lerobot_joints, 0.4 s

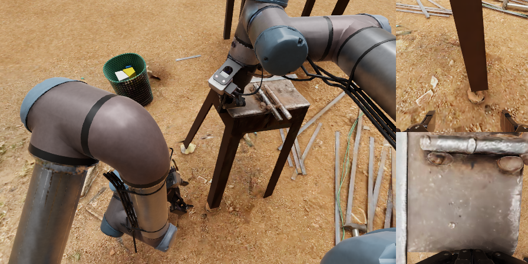R joints 92 -83 93 -97 -78 -105, 518 -56 456, -7 22 -97, -96 -29 0, 1. L joints 63 -39 138 -215 -122 -133, 406 53 90, 10 -63 -77, -99 -16 0, 87. Camera 78 34 961, 58 -3 -81, -5 -100 0
{"right_j1.pos": 91.6, "right_j2.pos": -82.6, "right_j3.pos": 93.1, "right_j4.pos": -96.8, "right_j5.pos": -77.8, "right_j6.pos": -104.9, "right_grip.pos": 1, "left_j1.pos": 63.4, "left_j2.pos": -38.6, "left_j3.pos": 138.1, "left_j4.pos": -215.2, "left_j5.pos": -121.5, "left_j6.pos": -132.6, "left_grip.pos": 99}

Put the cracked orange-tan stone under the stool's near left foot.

{"right_j1.pos": 91.6, "right_j2.pos": -82.6, "right_j3.pos": 93.1, "right_j4.pos": -96.8, "right_j5.pos": -77.8, "right_j6.pos": -104.9, "right_grip.pos": 0, "left_j1.pos": 70.9, "left_j2.pos": -56.7, "left_j3.pos": 140.2, "left_j4.pos": -193.3, "left_j5.pos": -120.2, "left_j6.pos": -125.3, "left_grip.pos": 99}
